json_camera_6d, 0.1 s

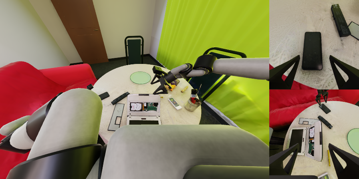R 119 -10 472, -67 52 53, 0 -72 70, 89. L -367 68 708, 56 22 80, 59 57 -57, 89. Base. Camera 602, -1 -70 -71
{"right": {"position": [0.119, -0.010, 0.472], "rotation": [-0.738, -0.470, -0.484, -0.001, -0.717, 0.698], "gripper": 0.089}, "left": {"position": [-0.367, 0.068, 0.708], "rotation": [0.582, -0.791, -0.186, 0.594, 0.570, -0.567], "gripper": 0.089}, "base": [0.000, 0.000, 0.000]}

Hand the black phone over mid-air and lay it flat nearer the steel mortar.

{"right": {"position": [0.119, -0.010, 0.472], "rotation": [-0.739, -0.469, -0.485, -0.003, -0.717, 0.698], "gripper": 0.090}, "left": {"position": [-0.368, 0.069, 0.709], "rotation": [0.577, -0.796, -0.184, 0.600, 0.566, -0.566], "gripper": 0.089}, "base": [0.000, 0.000, 0.000]}
